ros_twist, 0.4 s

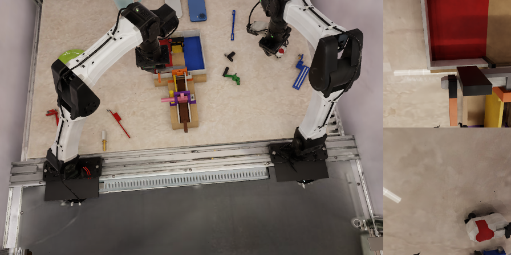R 376 -346 81, 5 -16 -99, 72 -67 15, 42. L 296 77 132, -3 -1 -100, 3 -100 1, 18. Camera -143 -11 912, 28 -2 -96, -8 -100 0

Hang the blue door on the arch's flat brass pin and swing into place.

right_twist: {linear: {x: -0.036, y: -0.097, z: 0.018}, angular: {x: -0.29, y: 0.36, z: 0.07}}
right_gripper: {position: 0.042}
left_twist: {linear: {x: 0.000, y: 0.000, z: 0.000}, angular: {x: 0.00, y: 0.00, z: 0.00}}
left_gripper: {position: 0.018}
